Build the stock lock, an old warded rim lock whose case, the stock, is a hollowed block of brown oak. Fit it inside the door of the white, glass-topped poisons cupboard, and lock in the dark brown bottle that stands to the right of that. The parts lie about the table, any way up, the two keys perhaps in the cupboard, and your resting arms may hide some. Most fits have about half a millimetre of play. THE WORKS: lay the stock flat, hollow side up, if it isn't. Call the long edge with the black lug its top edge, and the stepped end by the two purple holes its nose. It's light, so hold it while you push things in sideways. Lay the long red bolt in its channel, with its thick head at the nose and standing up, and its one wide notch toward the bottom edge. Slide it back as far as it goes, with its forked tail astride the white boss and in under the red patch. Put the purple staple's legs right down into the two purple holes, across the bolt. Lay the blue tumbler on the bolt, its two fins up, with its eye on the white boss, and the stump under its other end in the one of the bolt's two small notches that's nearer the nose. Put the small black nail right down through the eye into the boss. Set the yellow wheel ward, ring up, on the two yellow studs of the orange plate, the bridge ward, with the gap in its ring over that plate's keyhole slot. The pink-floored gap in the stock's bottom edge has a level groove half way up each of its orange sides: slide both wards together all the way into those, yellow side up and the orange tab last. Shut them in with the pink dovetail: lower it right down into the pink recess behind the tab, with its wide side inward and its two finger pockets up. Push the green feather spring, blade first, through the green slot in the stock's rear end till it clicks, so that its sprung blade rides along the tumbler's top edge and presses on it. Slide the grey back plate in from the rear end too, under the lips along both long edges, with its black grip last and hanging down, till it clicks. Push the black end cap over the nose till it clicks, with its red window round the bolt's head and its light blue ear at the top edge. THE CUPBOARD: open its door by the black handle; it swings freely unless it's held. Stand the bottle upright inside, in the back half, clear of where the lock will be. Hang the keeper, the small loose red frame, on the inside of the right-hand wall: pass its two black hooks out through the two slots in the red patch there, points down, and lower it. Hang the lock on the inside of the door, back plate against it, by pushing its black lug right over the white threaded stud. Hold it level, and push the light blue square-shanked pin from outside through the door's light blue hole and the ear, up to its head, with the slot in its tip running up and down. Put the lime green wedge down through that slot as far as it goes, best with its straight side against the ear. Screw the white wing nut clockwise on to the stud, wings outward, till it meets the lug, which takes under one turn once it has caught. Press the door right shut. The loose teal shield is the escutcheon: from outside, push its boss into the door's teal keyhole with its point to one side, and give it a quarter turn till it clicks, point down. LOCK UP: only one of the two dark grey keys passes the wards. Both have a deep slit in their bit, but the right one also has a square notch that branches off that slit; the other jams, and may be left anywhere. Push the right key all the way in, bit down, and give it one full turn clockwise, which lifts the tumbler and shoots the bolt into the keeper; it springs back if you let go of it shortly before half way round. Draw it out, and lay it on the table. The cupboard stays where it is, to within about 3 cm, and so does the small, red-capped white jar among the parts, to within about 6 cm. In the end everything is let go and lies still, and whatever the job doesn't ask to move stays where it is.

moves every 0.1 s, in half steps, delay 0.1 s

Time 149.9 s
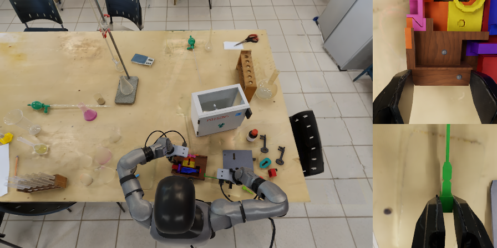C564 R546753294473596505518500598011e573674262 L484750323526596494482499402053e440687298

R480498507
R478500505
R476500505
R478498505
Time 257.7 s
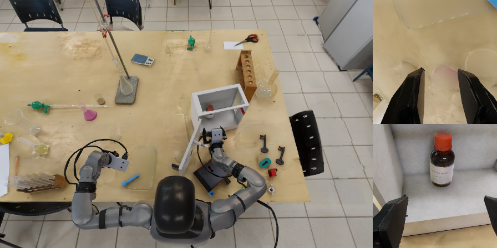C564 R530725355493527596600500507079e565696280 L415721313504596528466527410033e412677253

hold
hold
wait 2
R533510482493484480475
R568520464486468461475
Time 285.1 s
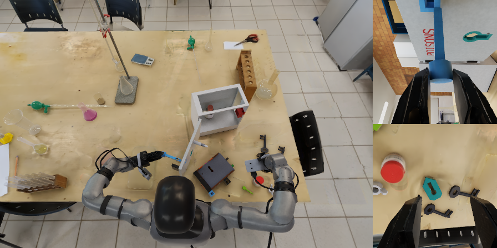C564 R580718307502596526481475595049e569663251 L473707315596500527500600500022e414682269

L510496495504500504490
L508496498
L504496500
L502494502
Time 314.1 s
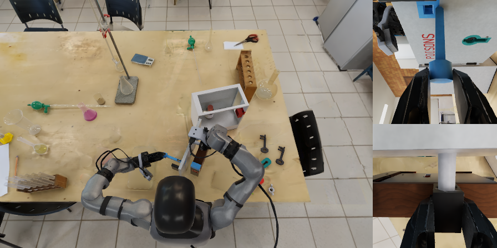C564 R516706323477597509540501592024e550656286 L474707314596502526498600502022e413682269

R496500498
R498500498
R498502500
R498502502
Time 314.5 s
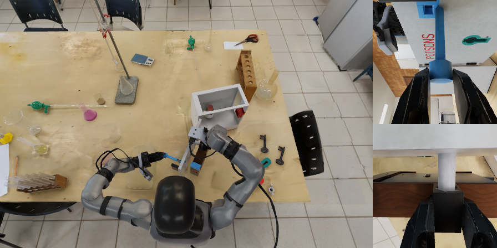C564 R516706323478597510540500592024e550656286 L474707314596502526498600502022e413682269

R500502504
R500500502
R500498504
R500498502
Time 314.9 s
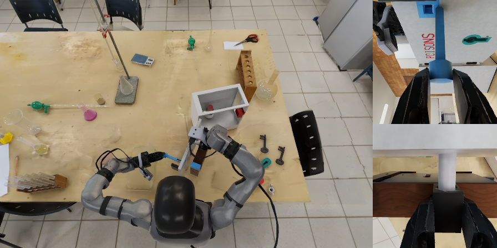C564 R515706323477597509539501592024e550656286 L474707314596502527498600502022e413682269

R498500500
hold
R496498500
hold
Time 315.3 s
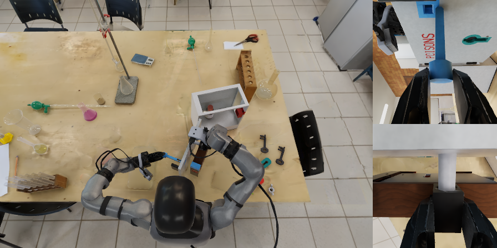C564 R515706323477597509540501592024e550656286 L474707314596502527498600502022e413682269

hold
hold
hold
hold
hold
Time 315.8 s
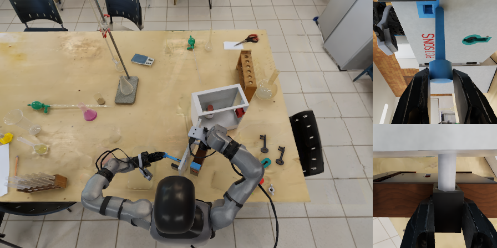C564 R515706323477597509540501592024e550656286 L474707314596502527498600502022e413682269

R494500504
R490500505
R488500507
R492500504
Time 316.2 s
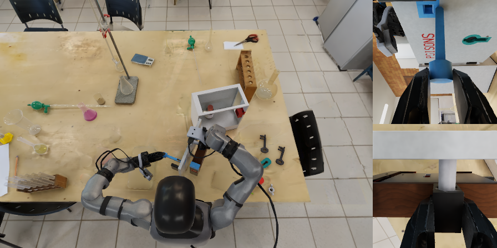C564 R514706323477597510538500592024e549656287 L474707314596502527498600502022e413682269

R492498504
R492498504
R490500507
R490500505
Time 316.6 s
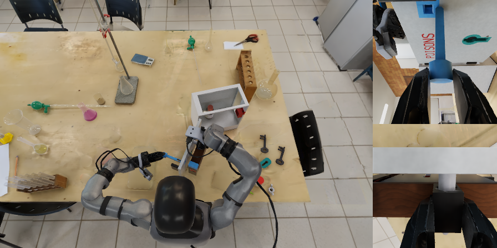C564 R513706324478597509538500592024e547656288 L474707314596502527498600502022e413682269

R490498505
R490498505
R488500507
R492498504
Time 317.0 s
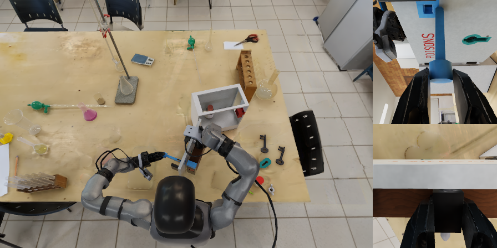C564 R511706325478597509539500592024e546656289 L474707314596502527498600502022e413682269

R492498504
R490498505
R488498507
R490498507
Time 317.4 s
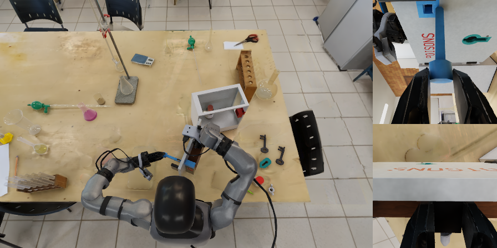C564 R509706325478597509539500592024e544656289 L474707314596502527498600502022e413682269

R494498504
hold
hold
hold
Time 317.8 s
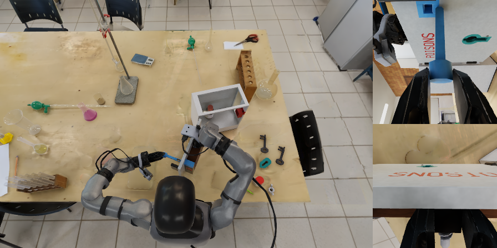C564 R509706325478597509539500592024e543656290 L474707314596502527498600502022e413682269

L496494502500502500490
L490490505502504498490
L492482504
L496478504
L500482502
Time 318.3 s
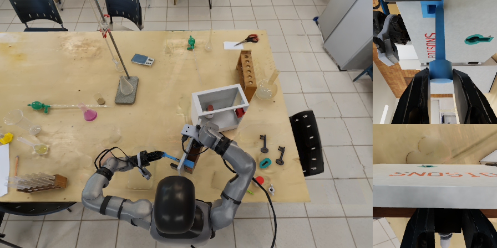C564 R508706325477597509539501592024e543656290 L473705315597501525498600502022e414682269

L498488504
L498494502
L498494502
L498496504
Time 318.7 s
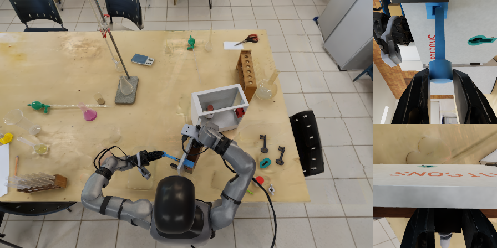C564 R508706325477597509539501592024e543656290 L473704315597501525498600502022e414681269

L498496504
L498496504
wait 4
L506500500498500498490
L510500499494502498490
L510502499494502498490
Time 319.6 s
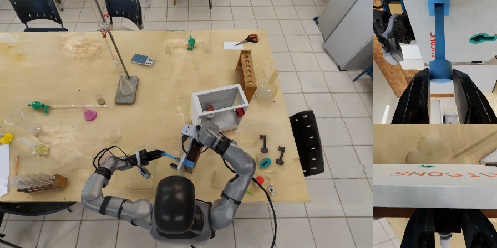C564 R508706325477597509539501592024e543656290 L473703315597500525499600502022e414681269

L510502497
L512504495
L514504493
L512504493
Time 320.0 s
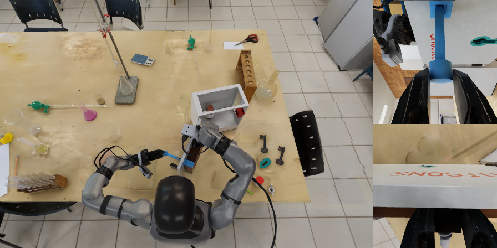C564 R508706325477597509539501592024e543656290 L475703315597500525499600500022e414681270

L510502493
L512502493
L514502493
L512502493
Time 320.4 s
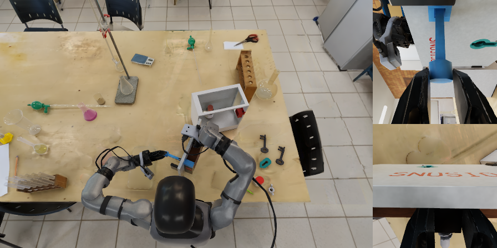C564 R508706325477597509539501592024e543656290 L477703314597501525499600501022e414681269

L510502493
L512502493
L514502493
L510502493
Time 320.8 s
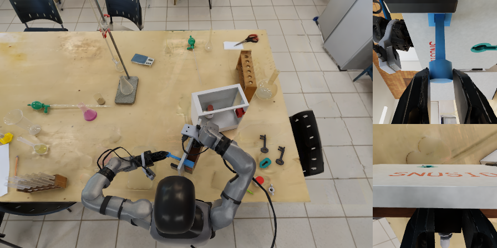C564 R508706325477597509539501592024e543656290 L478703314597501525499600501022e414681269

L511502491
L515502491
L517502489
L500500500500500500490
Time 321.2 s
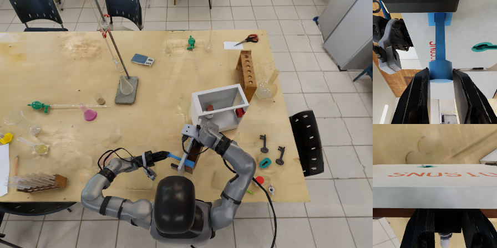C564 R509706326478597509539501592024e543656290 L479703314596501527498600502022e414681269

L500500500
hold
hold
hold
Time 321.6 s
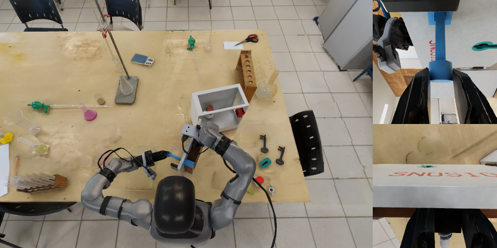C564 R508706325477597509539501592024e543656290 L479703314596501527498600501022e414681269

L504500498
L500502494498496498490
L497504490498490496490
L499504490496492494490
L502504492496496496490
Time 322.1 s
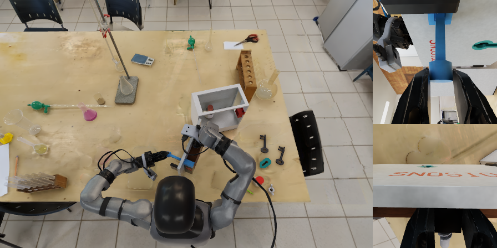C564 R508706326477597509539501592024e543656290 L479703314595501530498600502022e413681268

L504502494
L504502494
L504502496
L504502496
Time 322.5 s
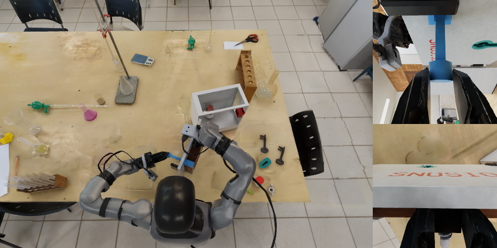C564 R508706326477597509539501592024e543656290 L479703313595501531499600502022e413680267

L502504496
L502504496
L502504496
L502504494
L502502494
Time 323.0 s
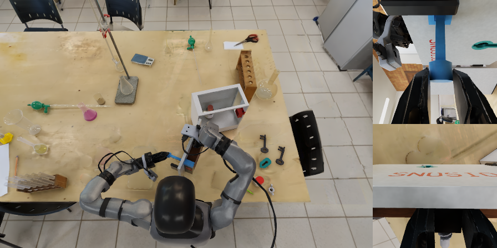C564 R508706326477597509539501592024e543656290 L479704313595500532499600501022e413680267

L502500494
L500498496
L500498498
L500500500
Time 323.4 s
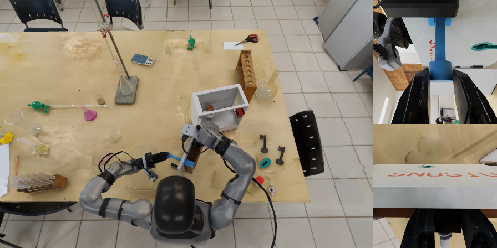C564 R508706326477597509539501592024e543656290 L479704313595500531500600500022e413681267

L500500502
L500500500
hold
L500500498
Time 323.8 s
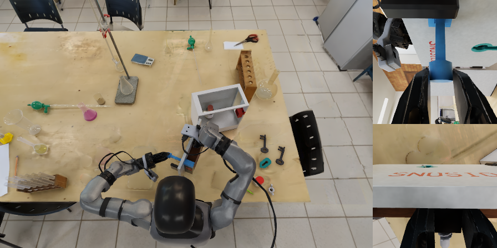C564 R508706326477597509539501592024e543656290 L479704313595500531500600500022e413681267

hold
hold
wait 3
L504500498
L508500496
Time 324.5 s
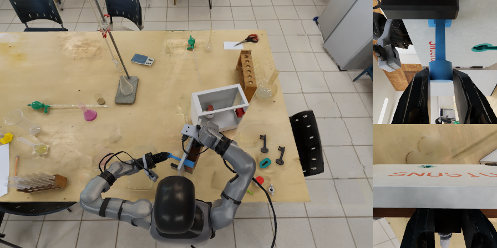C564 R508706326477597509539501592024e543656290 L479704313595500531500600500022e413681267

L512500495
L514500495
L514502493
L514502493
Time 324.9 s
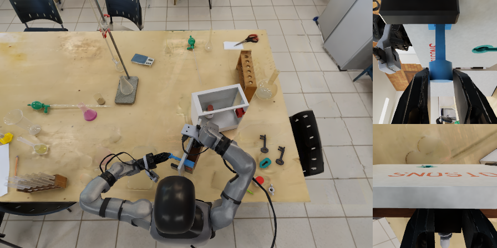C564 R509706326477597509539501592024e543656290 L481704312595500532499600501022e413680267

L516502493
L514502493
L516502493
L517502491
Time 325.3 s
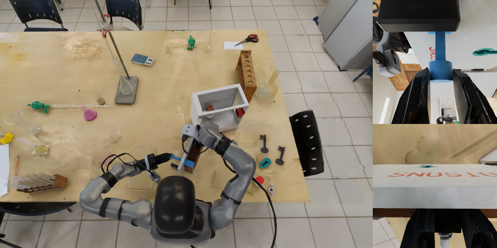C564 R509706326478597509540501592024e543656290 L482704312595500532499600501022e413681267

L517502491
L516502493
L516502493
L516502493
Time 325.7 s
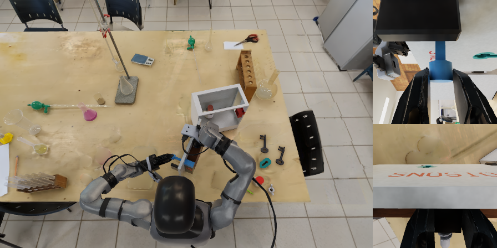C564 R509706326478597509540501592024e543656290 L484704311595500532499600501022e413681267

L517502491
L516502493
L516502493
L514502493
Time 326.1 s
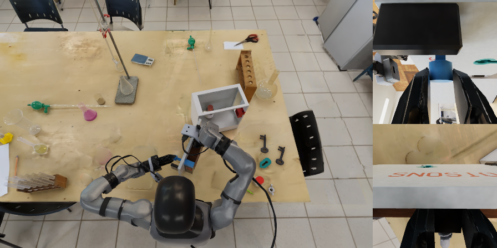C564 R509706326478597509540501592024e543656290 L486704310595500532499600501022e413681268

L516502493
L514502493
L514502493
L514502493
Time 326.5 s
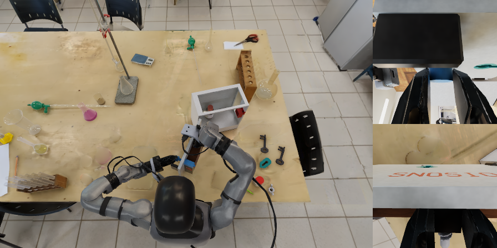C564 R509706326477597509539501592024e543656290 L488704309595500532500600501022e413681268

L516502493
L514502493
L514502493
L514502493
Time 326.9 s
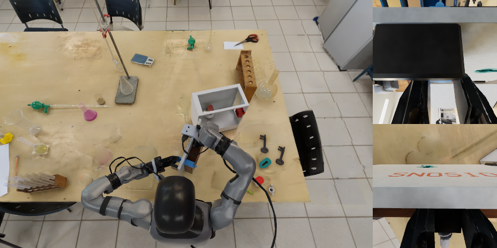C564 R508706326477597509539501592024e543656290 L490704309595500532500600501022e413682269

L515502491
L514502493
L510502493
L506502496
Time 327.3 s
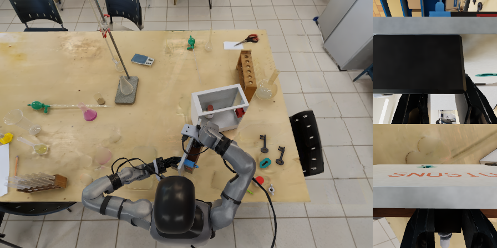C564 R508706326477597509539501592024e543656290 L492704308595500532500600500022e414682269

L504502498
hold
hold
hold
hold
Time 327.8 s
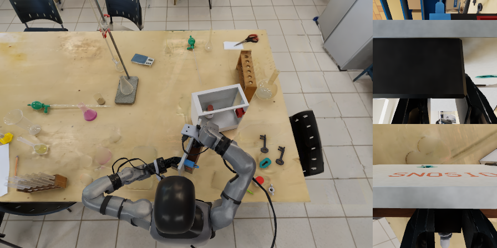C564 R508706326477597509539501592024e543656290 L492704308595500531500600500022e414682270

R500500500500498502516
R500500500500498502516
R502504498500500500514
R512520495496504494500
R512520495494502494500
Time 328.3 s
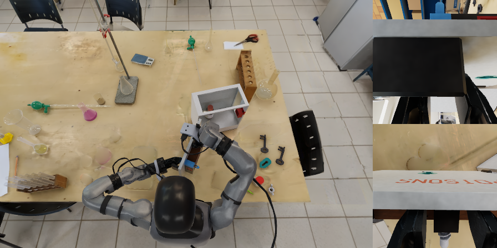C564 R507704326474596512538499593038e544655289 L492704307595500531500600500022e414682270

R510516491492502494500
R510512495496502496500
R508508498
R504504500
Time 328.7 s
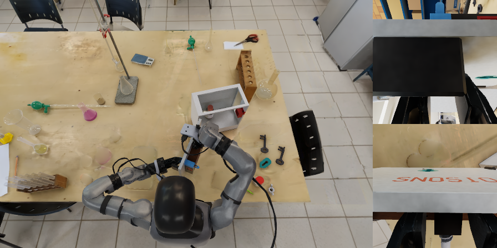C564 R508706326476597510538500592039e544656290 L492704307595500531500600500022e414682270

hold
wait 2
R500492500
R502488498
R508466498
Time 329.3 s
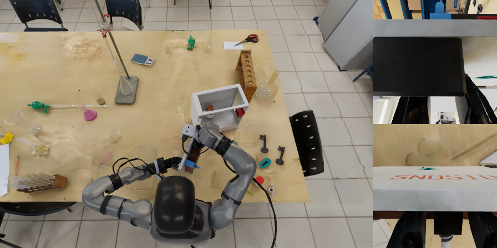C564 R508706325476597509538501592039e544656290 L492704307595500531500600500022e414682270

R516448497
R526440496
R530442492500504498500
R565476476498506496500
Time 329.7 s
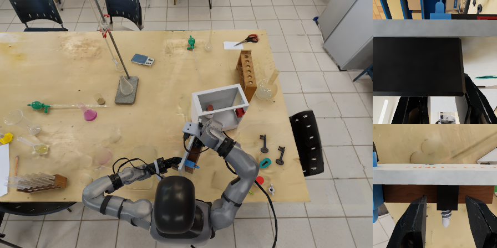C564 R510697324475596510538501592039e545652286 L492704307595500531500600500022e414682270

R594508460496510494500
R609550447492508492500
R595572442489504491500
R587588443489502489500
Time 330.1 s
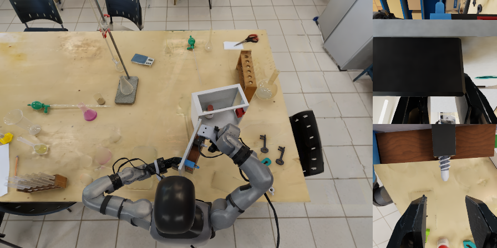C564 R526698318476597509545503589039e555653278 L492704307595500531500600500022e414682270

R583592441489502489500
R579592441491502489500
R578594439491502487500
R578594437493504484500
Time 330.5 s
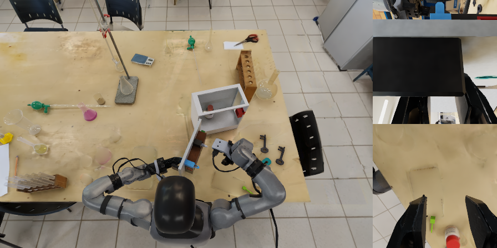C564 R541713307480598505549506587039e566661268 L492704307595500531500600500022e414682270

R576594435493504484500
R576590433495504484500
R576590433495504482500
R576586431495504482500
